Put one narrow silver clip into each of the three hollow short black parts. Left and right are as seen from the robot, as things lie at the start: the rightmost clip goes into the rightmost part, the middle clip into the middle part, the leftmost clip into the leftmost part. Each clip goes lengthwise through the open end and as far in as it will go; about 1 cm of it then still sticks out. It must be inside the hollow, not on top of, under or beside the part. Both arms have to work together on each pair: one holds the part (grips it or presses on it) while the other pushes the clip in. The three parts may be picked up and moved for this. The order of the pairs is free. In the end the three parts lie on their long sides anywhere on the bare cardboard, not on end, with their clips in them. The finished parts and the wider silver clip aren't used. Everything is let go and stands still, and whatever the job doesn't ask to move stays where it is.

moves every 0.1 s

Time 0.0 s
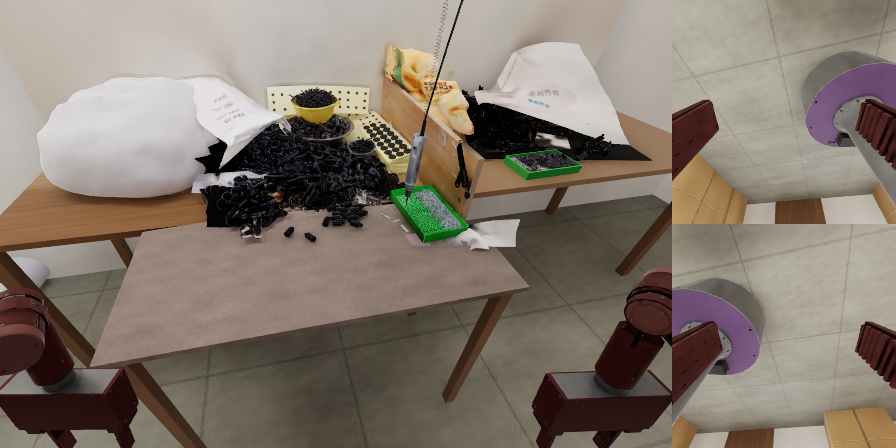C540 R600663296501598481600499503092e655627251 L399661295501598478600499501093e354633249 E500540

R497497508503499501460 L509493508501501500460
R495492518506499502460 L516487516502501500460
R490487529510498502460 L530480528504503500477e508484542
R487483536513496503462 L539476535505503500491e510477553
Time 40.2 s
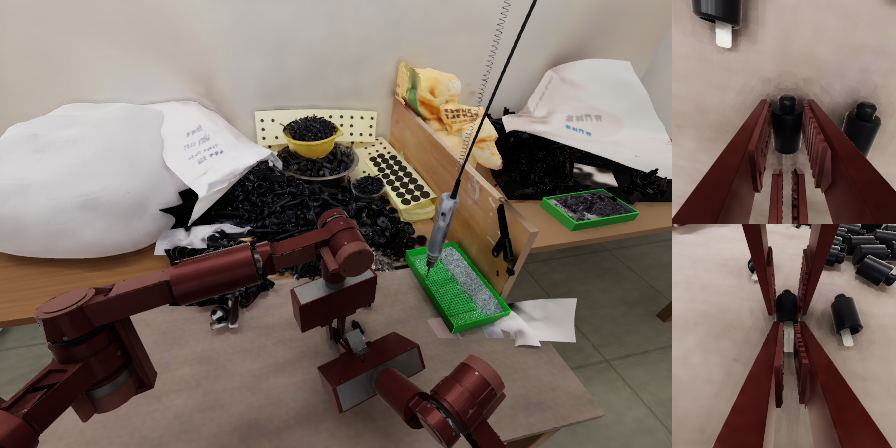C539 R505655338466563569590500544006e596652241 L500658346500600499589500545019e420590305 E500540

R496503507
R496502507
R497501507
R497501505
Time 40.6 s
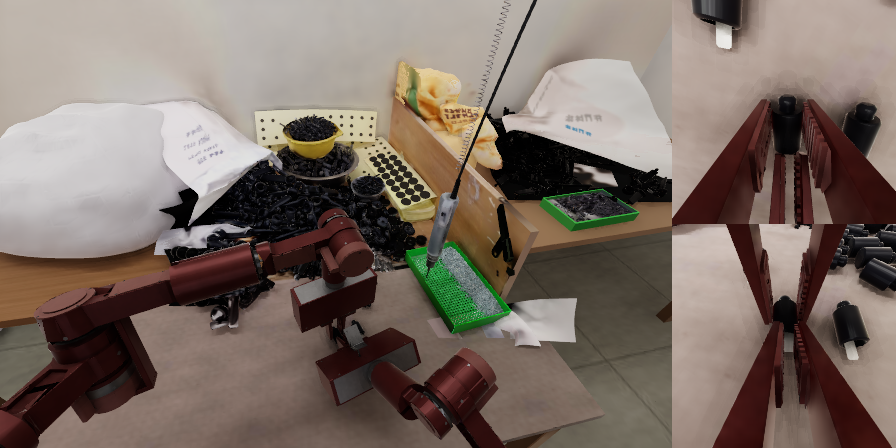C539 R504656340466563570590500544006e595652242 L500658346500600500589500545019e420590305 E500540

R498500503
R499500501500501500514
R500500500500501500513
R500500500500500500505
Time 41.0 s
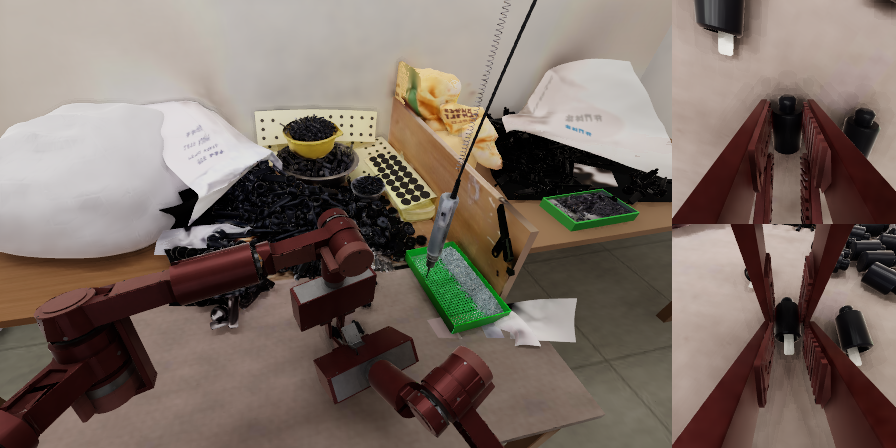C539 R503656341466563570590499544019e594652243 L500658347500600500589500545019e420590305 E500540

hold
hold
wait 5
R503494496 L500500500500500500514
R506489491 L500500500500500500513
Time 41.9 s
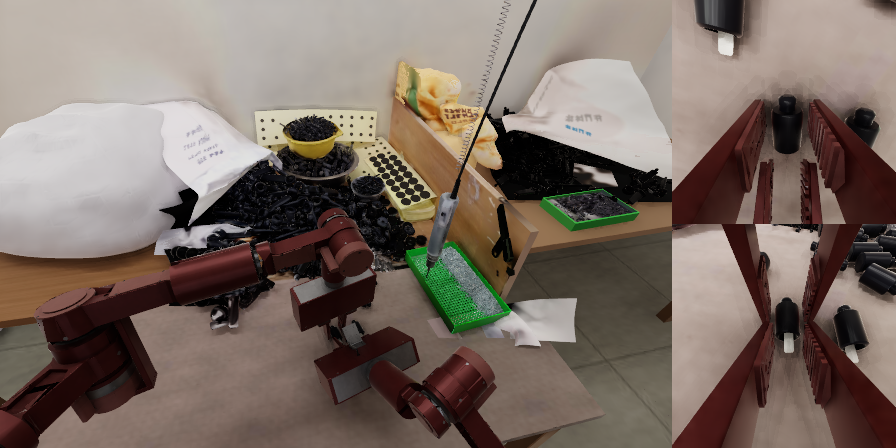C539 R504654340466563570590499544019e595652243 L500658347500600500589500545030e420590306 E500540

R514482489 L499490500
R522478487 L498481500
R529480491 L490470500
R533484495 L483462500
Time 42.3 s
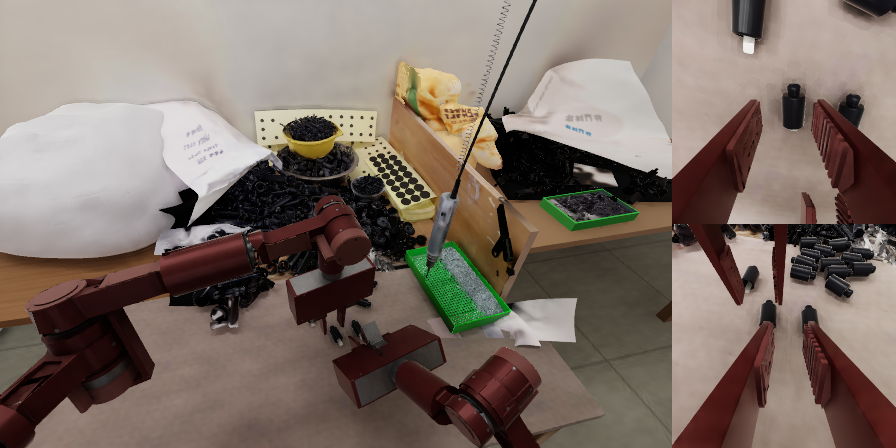C539 R513646336466563570590500544019e600652242 L498650346500600499589500545032e417587307 E500540

R536488499 L471467501
R536491502 L463475501
R529494502 L467486501
R521496502 L476493501
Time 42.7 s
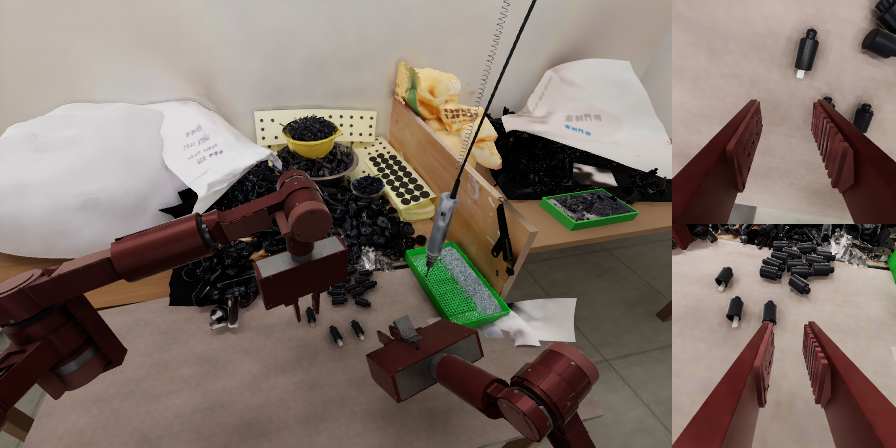C539 R526642336466563570590500544019e608651241 L485640346500600500589500545032e406585308 E500540

R510499501 L488498500
R503500501 L496500501
hold
hold
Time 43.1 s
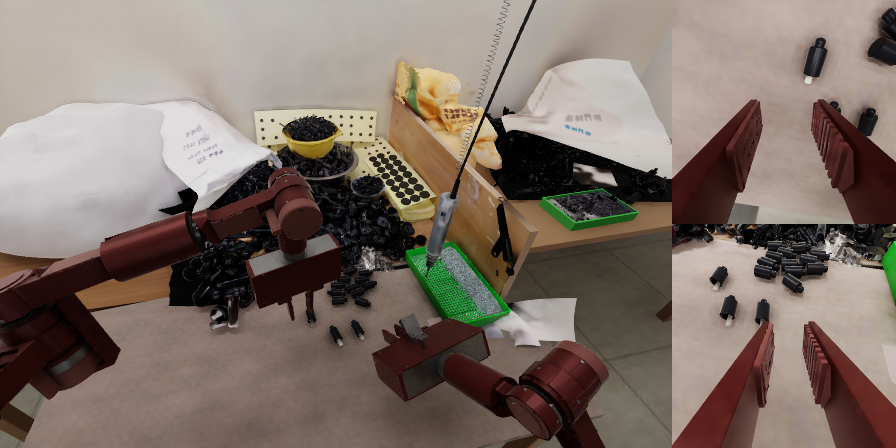C539 R528642336467563570590500543019e610651241 L483640347500600500589500545032e404585308 E500540

hold
hold
hold
hold
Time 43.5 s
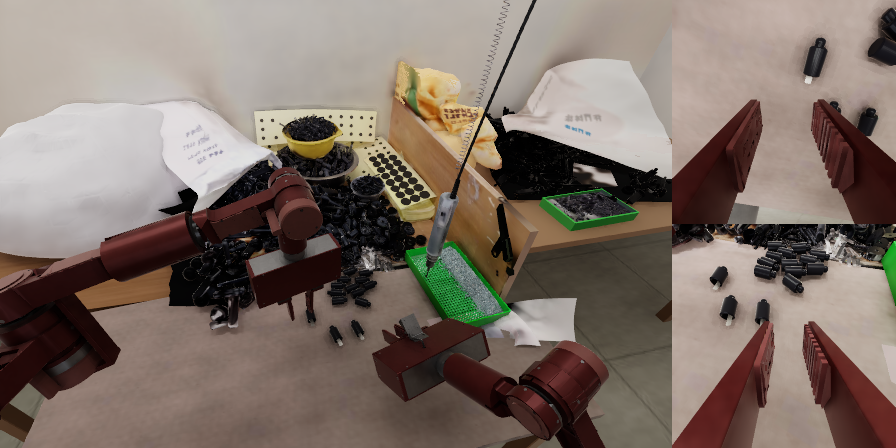C539 R528642336467563570590500543019e610651241 L483640347500600500589500545032e404585308 E500540

hold
hold
hold
hold
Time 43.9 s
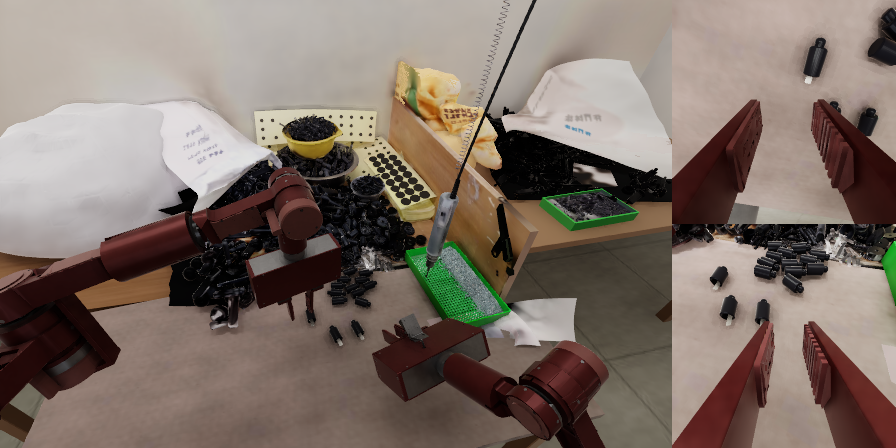C539 R528642336467563570590500543019e610651241 L483640347500600500589500545032e404585308 E500540

hold
hold
hold
hold
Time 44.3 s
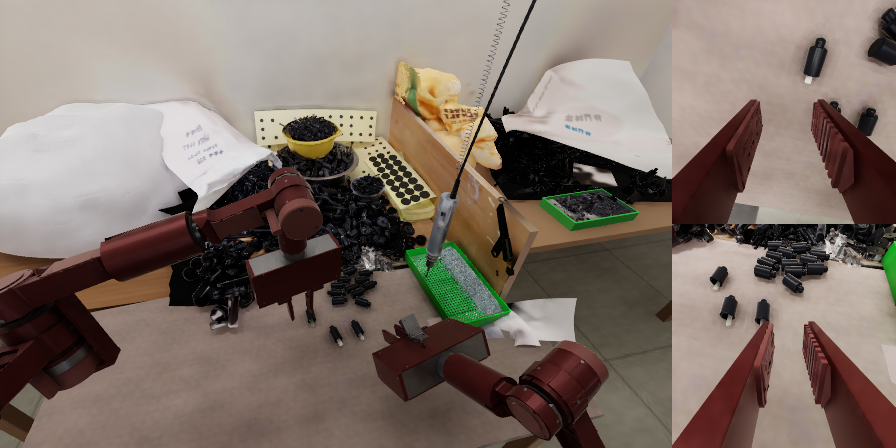C539 R528642336467563570590500543019e610651241 L483640347500600500589500545032e404585308 E500540

done
